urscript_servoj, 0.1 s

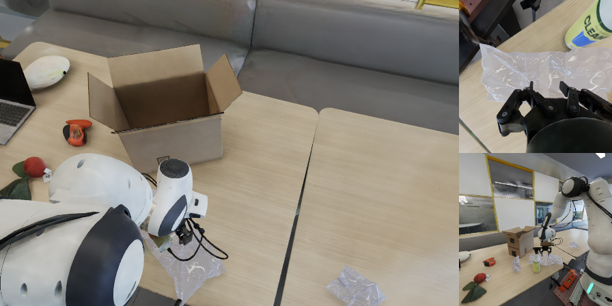R joints -6 18 1 -144 12 154 28, 425 -29 65, -12 12 -99, 70 71 0, 71. Camera 96 -232 1028, 56 5 -83, 10 -100 0
servoj([-0.1103, 0.3182, 0.0152, -2.5102, 0.2096, 2.6903, 0.4874])
rq_move(51)

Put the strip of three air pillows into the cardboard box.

servoj([-0.1256, 0.4082, 0.0404, -2.5091, 0.2416, 2.7812, 0.4315])
rq_move(52)
